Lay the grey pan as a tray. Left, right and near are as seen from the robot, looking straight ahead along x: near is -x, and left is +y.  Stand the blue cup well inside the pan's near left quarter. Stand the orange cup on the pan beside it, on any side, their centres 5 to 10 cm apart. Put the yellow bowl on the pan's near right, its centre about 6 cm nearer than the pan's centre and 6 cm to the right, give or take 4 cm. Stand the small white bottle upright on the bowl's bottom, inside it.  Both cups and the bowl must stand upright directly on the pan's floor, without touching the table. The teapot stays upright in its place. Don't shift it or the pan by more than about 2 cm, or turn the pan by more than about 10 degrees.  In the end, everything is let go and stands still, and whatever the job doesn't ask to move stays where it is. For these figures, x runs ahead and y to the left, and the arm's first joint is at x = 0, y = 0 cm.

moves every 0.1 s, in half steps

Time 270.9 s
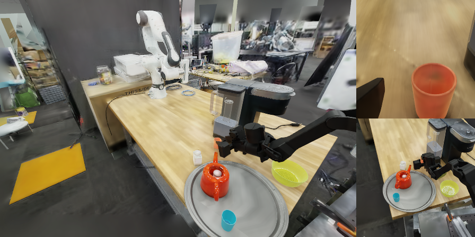C530 R550616388447535578583502556064

R478538537
R480538533
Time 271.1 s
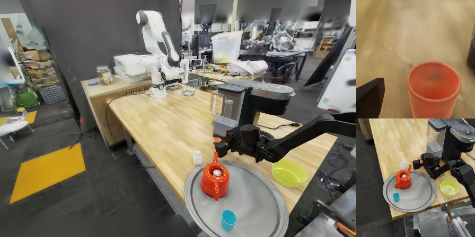C530 R548621391448535578583501555064

R484530526
R490516516
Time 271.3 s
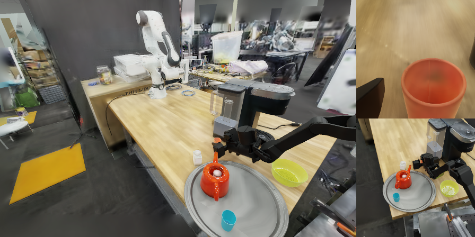C530 R547623393448535578583501555064

R492510510
R496504505
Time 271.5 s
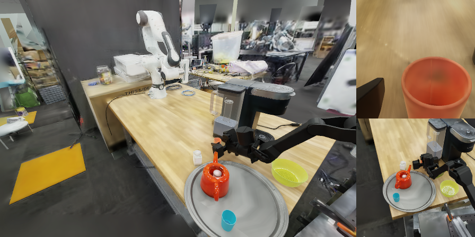C530 R546624394448535578583501555064

hold
hold
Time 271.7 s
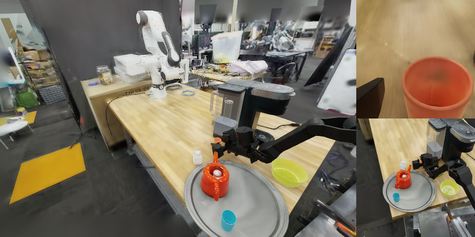C530 R546624394448535578583501555064

hold
hold
R500500500499500502461
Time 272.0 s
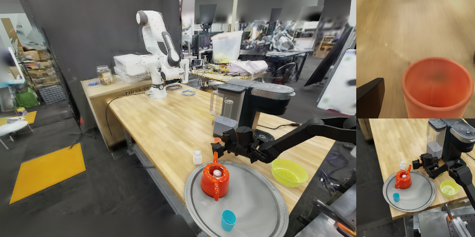C530 R546624394448535578583501555064

R500500500499500502461
R502500501500500500476
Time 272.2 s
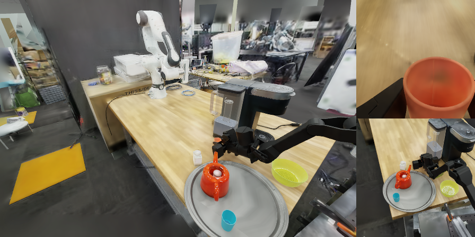C530 R546624394448535578583502555033

R500500500500500500493
R500500500500500500493
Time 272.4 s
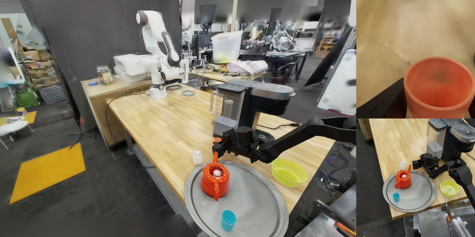C530 R546624394448535578583502555033

R502502501499500502493
hold
hold
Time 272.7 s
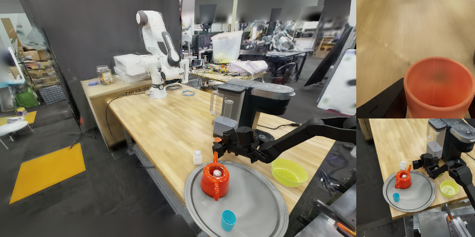C530 R546624395447535578583502555033

hold
hold
R500488500
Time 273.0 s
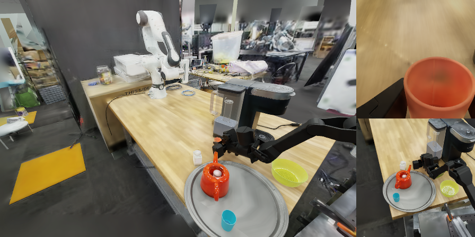C530 R546624395447535578583502555033

R503474499
R509456486
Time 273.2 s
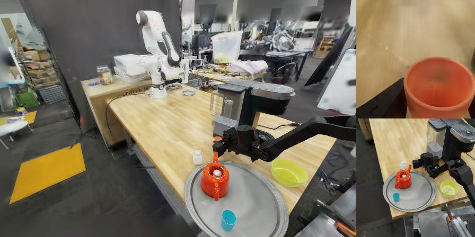C530 R547621394447535578583502555033

R517444476
R532462446500494500490
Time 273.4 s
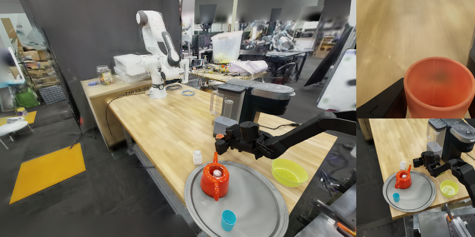C530 R549616391447535577583502556033

R544486418501490498490
R532502386501480498490
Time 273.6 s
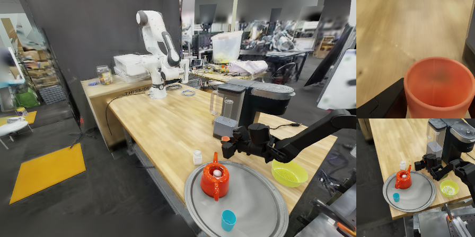C530 R554615382444535575581502559032

R515504367500474500490
R500500356500468500490
